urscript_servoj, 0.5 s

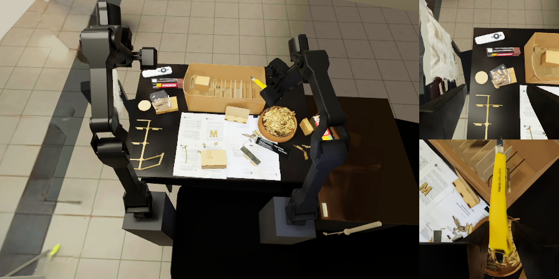R joints 8 107 108 -73 -13 -36, 407 -181 201, 28 27 -92, 71 -70 1, 20. L joints 5 102 131 -86 1 3, 392 303 334, 55 2 -84, 3 -100 0, 67. Camera -180 35 934, 46 1 -89, 4 -100 1
servoj([0.1371, 1.8669, 1.8925, -1.2686, -0.2286, -0.6218]) # right
rq_move(197) # right
servoj([0.0830, 1.7832, 2.2858, -1.4932, 0.0239, 0.0438]) # left
rq_move(57) # left

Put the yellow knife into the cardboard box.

servoj([0.2489, 2.2634, 2.2489, -1.1996, -0.1658, -0.4502]) # right
rq_move(219) # right
